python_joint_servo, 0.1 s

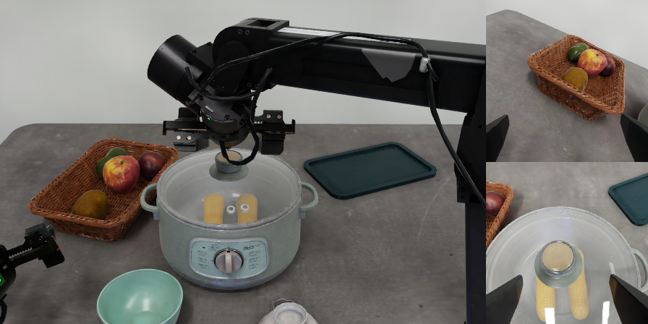R joints 60 101 101 -61 40 55, 305 -4 242, 73 -4 -68, -7 -100 -1, 71. L joints 5 1 0 -11 7 -22, 239 305 117, 97 -1 -23, 8 -93 37, 88. Camera -331 -7 581, 86 -2 -50, -2 -100 0
right.servo_j([1.051, 1.769, 1.758, -1.070, 0.694, 0.953])
right.gripper.move(0.071)
left.servo_j([0.085, 0.010, -0.001, -0.196, 0.129, -0.384])
left.gripper.move(0.088)

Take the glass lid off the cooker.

right.servo_j([1.045, 1.829, 1.840, -1.133, 0.696, 0.970])
right.gripper.move(0.070)
